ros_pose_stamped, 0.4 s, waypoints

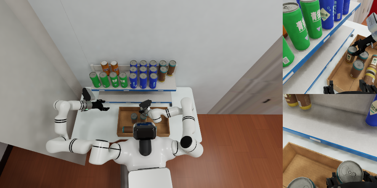R 394 -19 139, 54 21 -82, 36 -93 0, 62. L 348 270 347, 35 -57 -74, -85 -53 0, 61. Camera -150 29 1319, 51 -2 -86, -5 -100 0
right_pose: {position: {x: 0.3937, y: -0.0190, z: 0.1395}, orientation: {x: -0.937, y: -0.174, z: -0.297, w: 0.055}}
right_gripper: {position: 0.0616}
left_pose: {position: {x: 0.3484, y: 0.2697, z: 0.3465}, orientation: {x: 0.816, y: -0.453, z: 0.313, w: 0.175}}
left_gripper: {position: 0.0612}

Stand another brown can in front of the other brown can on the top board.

right_pose: {position: {x: 0.4007, y: -0.0161, z: 0.1299}, orientation: {x: -0.939, y: -0.174, z: -0.294, w: 0.051}}
right_gripper: {position: 0.0620}
left_pose: {position: {x: 0.3484, y: 0.2699, z: 0.3463}, orientation: {x: 0.816, y: -0.454, z: 0.313, w: 0.174}}
left_gripper: {position: 0.0620}
